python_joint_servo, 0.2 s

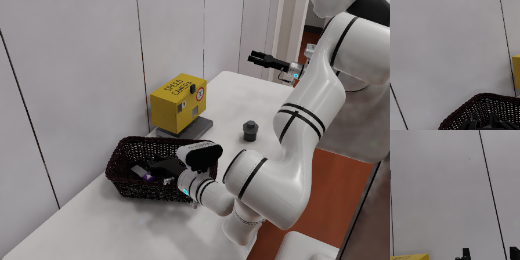R joints 17 96 -27 34 -66 -105 16, 379 -359 206, 96 19 19, 22 -97 -12, 62. L joints -10 -75 -7 -84 93 61 39, 389 253 150, 93 -32 -20, -36 -90 -25, 22. Camera -50 783 731, 42 -70 -58, -86 -51 0
right.servo_j([0.301, 1.681, -0.480, 0.593, -1.157, -1.824, 0.287])
right.gripper.move(0.062)
left.servo_j([-0.180, -1.316, -0.123, -1.457, 1.616, 1.071, 0.675])
left.gripper.move(0.022)

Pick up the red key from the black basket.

right.servo_j([0.388, 1.532, -0.573, 0.873, -1.224, -1.814, 0.143])
left.servo_j([-0.246, -1.118, -0.125, -1.678, 1.474, 0.877, 0.781])
left.gripper.move(0.020)
